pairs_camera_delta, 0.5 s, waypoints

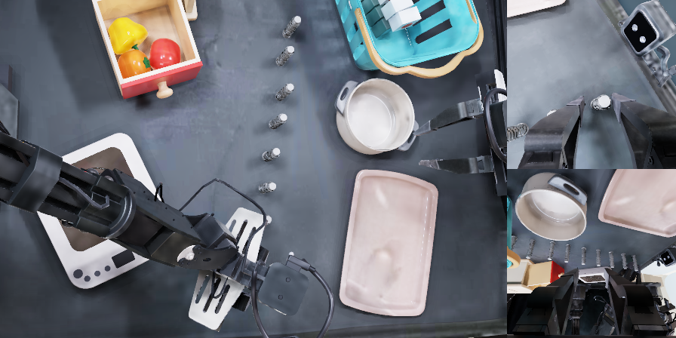R 230 -29 640, -80 15 59, 13 99 -7, 33. L 0 162 677, 38 42 83, -41 88 -25, 27. Camera 715, 22 -10 -97

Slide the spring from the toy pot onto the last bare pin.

R: position x=+0 y=+0 z=+0 rotation rx=+0.0 ry=+0.0 rz=-0.1 grip=+1 | L: position x=-4 y=-9 z=-47 rotation rx=-0.2 ry=-0.2 rz=+0.4 grip=+1
